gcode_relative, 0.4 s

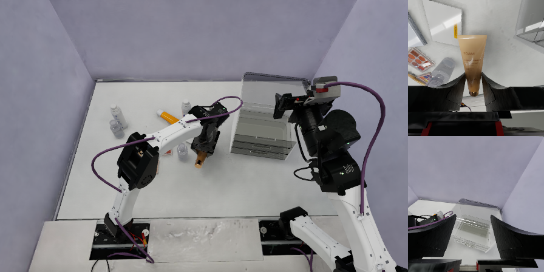R 286 -248 439, 99 9 7, 9 -99 5, 86. L 297 1 74, 21 -5 -98, -34 -94 -2, 39. Camera -156 15 940, 52 -2 -85, -2 -100 1

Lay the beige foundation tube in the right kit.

T2 G91 G1 X1.3 Y1.5 Z-35.8 A0.0 B-0.1 C0.0 S0.0
